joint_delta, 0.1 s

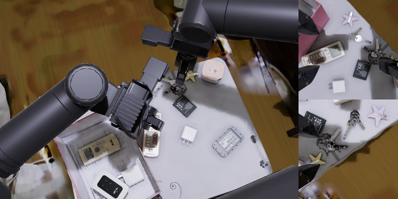R joints -79 -26 99 -76 -75 71 5, 466 -148 78, 0 -1 -100, 82 -57 0, 55. L joints -58 28 -75 -98 128 67 69, 338 12 134, 8 -15 -99, -69 -72 5, 64. Camera 159 55 905, 29 -9 -95, -29 -96 0

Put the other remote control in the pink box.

R517495465533458513453505 L506459480552517451534501
